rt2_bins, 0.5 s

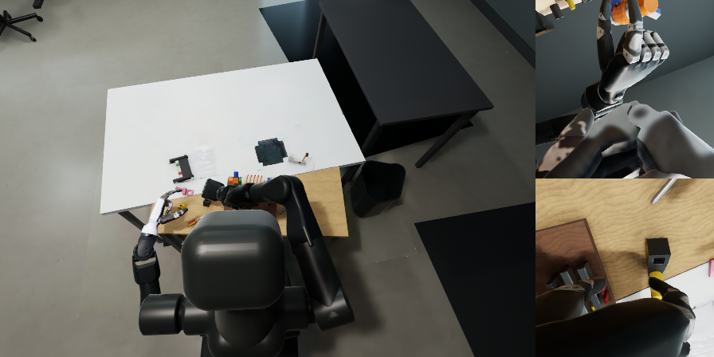R 447 159 73, 9 -4 -99, 31 95 -1, 43, tips -23 100 166, -25 162 182, -27 98 112, -46 102 113, -63 103 107. L 393 263 169, 24 -96 18, 90 28 33, 67, tips 47 96 160, 49 182 162, 42 111 103, 62 113 95, 77 117 89. Camera -27 -37 1125, 47 -3 -88, -4 -100 2

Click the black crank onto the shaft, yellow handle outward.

0 128 129 128 128 126 128 115 128 128 128 128 128 128 128 128 128 128 128 128 128 128 128 128 128 128 127 128 129 5 128 128 128 128 128 128 128 128 128 128 128 128 128 128 128
